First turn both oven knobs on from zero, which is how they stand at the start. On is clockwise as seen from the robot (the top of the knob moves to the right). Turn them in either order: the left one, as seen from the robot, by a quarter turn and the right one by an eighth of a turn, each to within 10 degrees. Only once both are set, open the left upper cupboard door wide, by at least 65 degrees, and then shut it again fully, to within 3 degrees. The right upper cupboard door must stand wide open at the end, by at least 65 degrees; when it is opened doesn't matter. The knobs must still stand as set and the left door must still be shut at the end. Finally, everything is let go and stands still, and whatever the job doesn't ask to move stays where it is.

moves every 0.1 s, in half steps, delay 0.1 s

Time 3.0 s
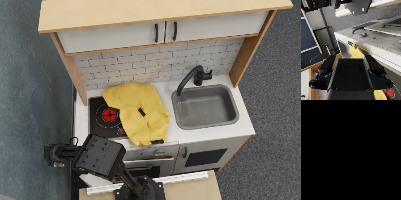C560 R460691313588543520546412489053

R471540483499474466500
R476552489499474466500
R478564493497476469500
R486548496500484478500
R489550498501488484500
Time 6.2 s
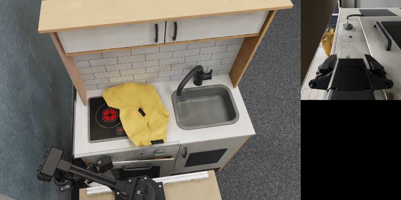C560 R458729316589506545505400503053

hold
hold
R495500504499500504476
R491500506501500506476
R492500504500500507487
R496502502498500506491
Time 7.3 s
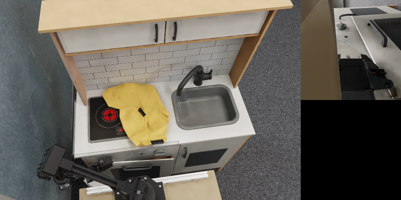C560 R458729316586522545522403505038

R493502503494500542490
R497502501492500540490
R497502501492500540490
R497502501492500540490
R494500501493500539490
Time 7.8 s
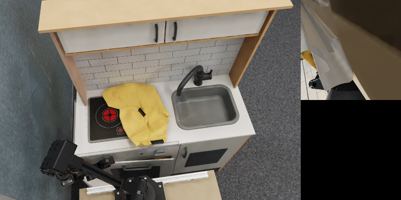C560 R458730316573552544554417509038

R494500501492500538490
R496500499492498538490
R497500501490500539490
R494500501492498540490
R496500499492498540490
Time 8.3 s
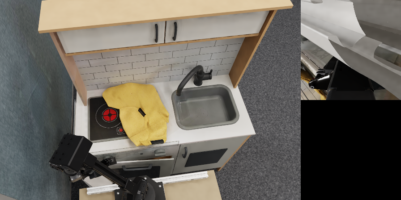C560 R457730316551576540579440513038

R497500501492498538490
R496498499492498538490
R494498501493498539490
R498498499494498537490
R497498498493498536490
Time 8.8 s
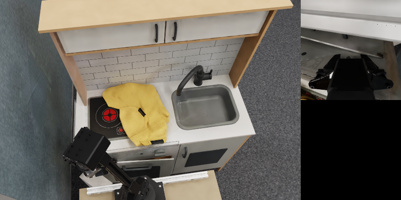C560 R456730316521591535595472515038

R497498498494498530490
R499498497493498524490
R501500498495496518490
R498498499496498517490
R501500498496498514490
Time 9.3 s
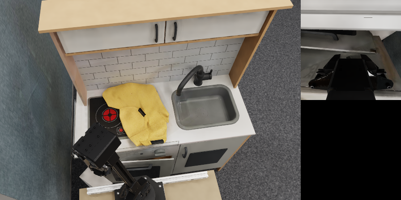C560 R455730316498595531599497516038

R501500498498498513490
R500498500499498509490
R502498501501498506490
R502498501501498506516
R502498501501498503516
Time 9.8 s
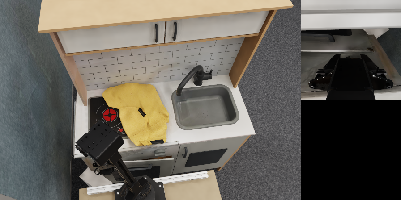C560 R455730316489595529598506516040

R505490489496496499511
R505482482490492501500
R523460477485482504500
R538442480484476509500
R553450500497484505500
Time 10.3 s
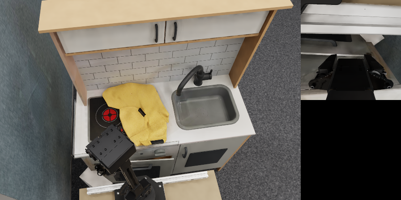C560 R459725311486598516597510523053

R564466516504494501500
R569474515504496498500
R571480516507504497500
R574488516509512497500
R574492516511512495500
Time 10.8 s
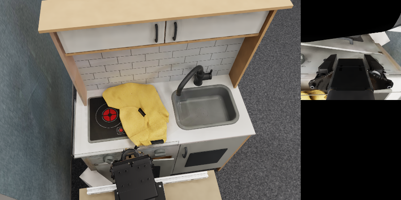C560 R474718312485598516595510530053

R575496514508516496500
R575496514507514497500
R570498513507514497500
R571500516508514498500
R573506513510512499500
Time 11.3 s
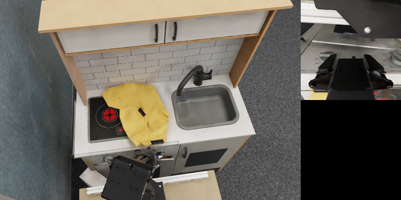C560 R492717316490597524597505523053

R549504506507510500500
R534516506506508506500
R533524515509502508500
R526520508503506507500
R507522507498502506500
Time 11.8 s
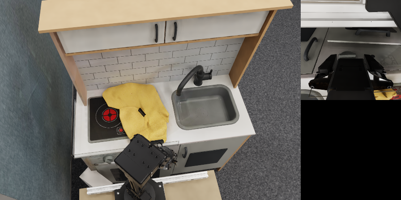C560 R502720318488594531598507517053

R498526513500496507500
R498526513500496507500
R498522511499496504500
R498518511499496504500
R497512508501494503500
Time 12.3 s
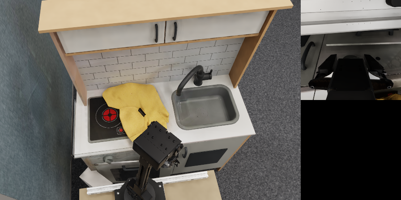C560 R503726321483594531598513514053

R497510508501494503500
R496510509
R494512508500496500500
R494512508499494502500
R497508508500494500500
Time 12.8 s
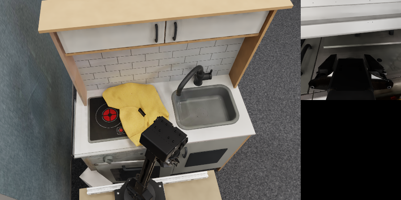C560 R502729322480593530598517513053

R498504503501492498500
R499500504501494498500
R498500506
R499500504
hold
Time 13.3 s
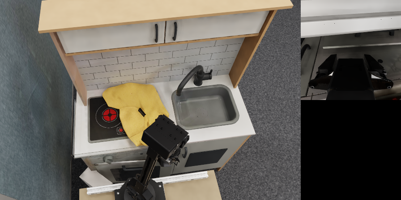C560 R502729322479593529597517515053

R499498504
hold
R499500504
R499500504
hold
R499498504
R499500504
R499498509502494497478
R498498513504492498478
R498500511503494499489
R500498507502496501491
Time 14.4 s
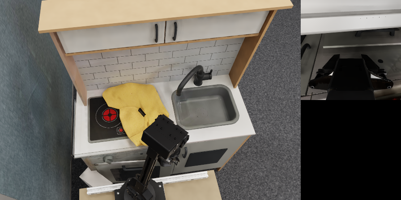C560 R502729322480593529597516515041

R499498509502496508491
R497500505499496516491
R498498506499496526490
R498498506498496532490
R497500505497496537490
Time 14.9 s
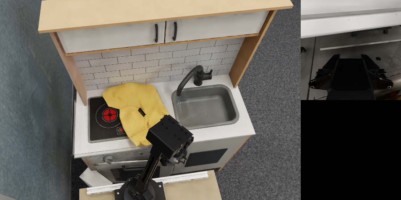C560 R502729322466590527594531515041

R497498505497496537490
R501498506498498535490
R499498504498498535490
R498498503497498537490
R499498504497498537490
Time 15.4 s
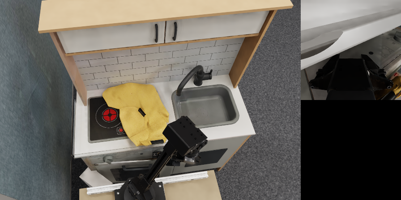C560 R502729322438575523578561513041

R499498504498498535490
R499498504497498537490
R499498504498498528490
R501498506499500519490
R501500503502498508514
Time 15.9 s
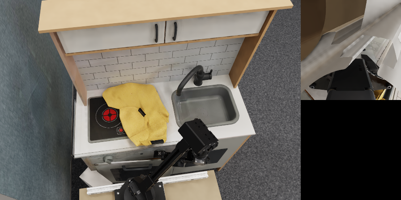C560 R501728322419554520557582510041

R501500503503498502514
R500500500503494485510
R498500496502492475500
R499498490503490466500
R503496485504486462500
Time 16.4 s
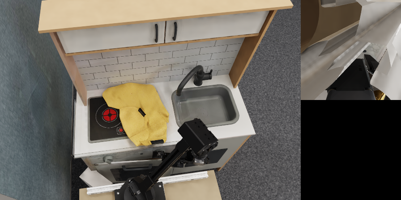C560 R501729321422560519562578509053

R503492481504486462500
R504488479505488460500
R499464483505490460500
R494440487507492461500
R488414497509496468500
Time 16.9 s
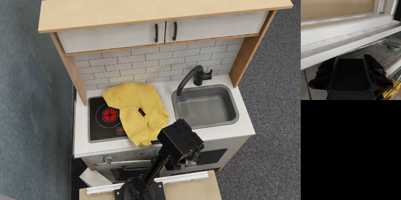C560 R501724315444582514583554514053

R485394504512500475500
R487386513519500479493
R491384521522500478493
R492386530525502481489
R493388539531502480492
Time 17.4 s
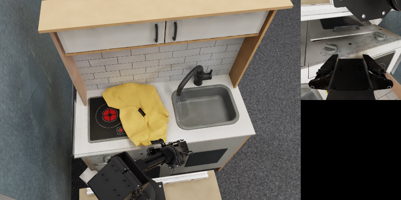C560 R498699317460588524591538514045

R492390548532502481489
R490394554535502480492
R490396561537502481488
R493398565538502480492
R494404570537502481500
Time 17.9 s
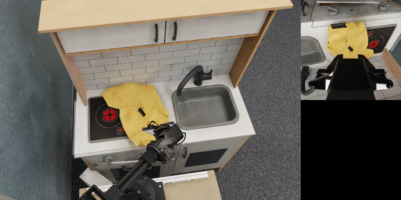C560 R498674329476585547597519516027

R495408572534502485500
R496408574533502486500
R495410579532504488500
R496418582527504492500
R495420583525502495500
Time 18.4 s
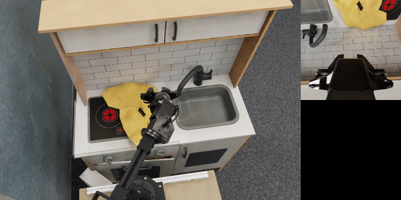C560 R499650347491569572599502511025

R496424589522502496500
R496432592518504498500
R493458568511500498500
R490480539504496498500
R491490521
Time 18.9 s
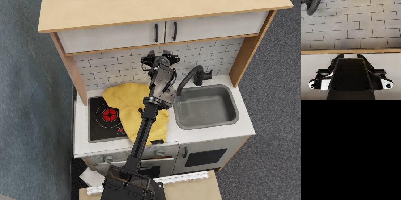C560 R500635365496559581600498506025

R492488516
R492490516
R492492516
R491492513503498499500
R492496509
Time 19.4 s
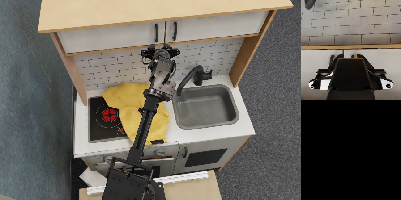C560 R500633369497558581600498506025

R494496506
R493494503
R493496503
R493496503
R493498503
R493496503
R492498502
R492498502
R492494502
R492498502
R493498503
R492498502
R492496502
R494496501
R492496502
R494498501
R489494517502496501500
R482490534503496502500
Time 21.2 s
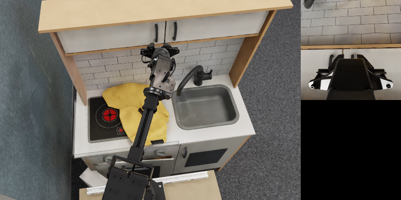C560 R500633370496558582600498506025

R483492539503496502493
R484498538500496500493
R492494523501498498479
R491496513502496501482
R489498505503496499495
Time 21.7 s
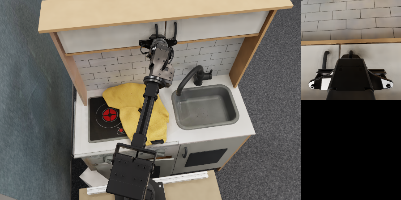C560 R499632377495558581600498507007

R492496504503498499494
R496496488500498500494
R497500472497496501494
R498496448496498499494
R493500431493496500494
R487500422493496500494
R483502421493494500494
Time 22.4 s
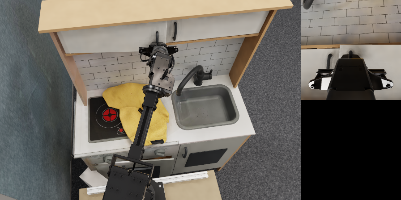C560 R499632368496560580600499506007

R486498438496494499494
R482500440496496499494
R478502432493498500494
R481500439494498498494
R474502442493496500494
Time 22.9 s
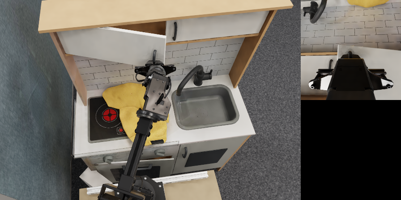C560 R496632352495564576600498508008

R466500436494494501494
R469498443
R471498454497498501493
R471500457496496499494
R479490459497496501514
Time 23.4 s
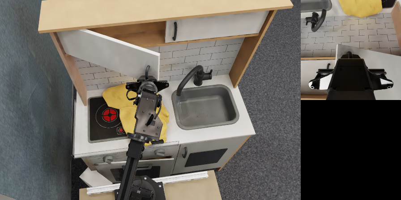C560 R491632340496568573600498507008

R488478468502496501511
R495448475503498502507
R494418479
R495398497504498501488
R490396515503496499488
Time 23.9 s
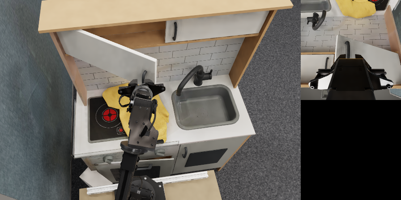C560 R489621331494568573600498510014

R487408544503494499500
R480418562503492499500
R479450575503490499500
R481478579504490501500
R485488577504492501500
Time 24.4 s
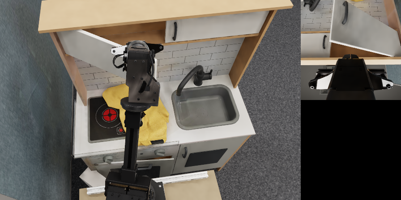C560 R487602343492567574599499512002

R498502571503494499500
R509514569501494498500
R510516553498494499500
R508530532498494499500
R506548516496496495500
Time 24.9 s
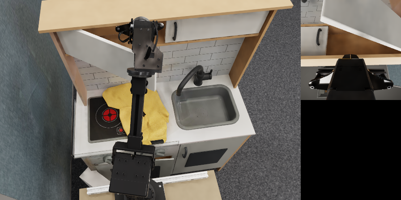C560 R487605359490568573599500514002

R496544495493496496500
R483526474495496497500
R470504448501486496500
R462498434501476498500
R472492452504480498500
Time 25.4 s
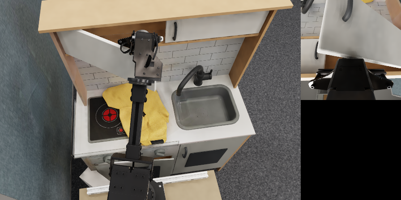C560 R486614356488572568599501516001

R470494448504478498500
R463496437502468497500
R466498439501470498505
R461496443503472499505
R452498442502470497500
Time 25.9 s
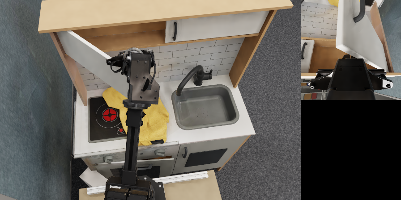C560 R479613343476572565594501534002

R452496442502468497500
R444496441503466499500
R440498443504466498500
R446498447504470498500
R448496456503470499500
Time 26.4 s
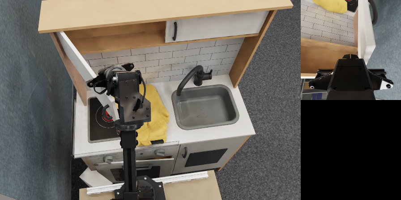C560 R467613330462571559584500555002

R446498459500472500500
R456498468502480501500
R470496477504486501500
R489478491507492504500
R498462499509494508500
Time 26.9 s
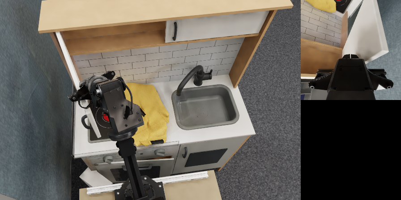C560 R459613324455572553575499566002

R500444500514494512500
R498438499518494512500
R496462502513494506500
R500488500506496499500
R499496497
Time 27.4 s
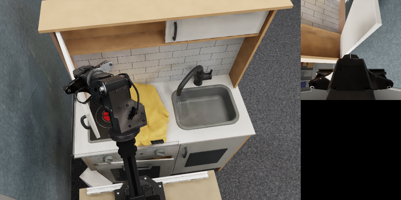C560 R459601323447562558574501567002

R498496496504494498500
R498498499504494498500
hold
R497498498
R498496496
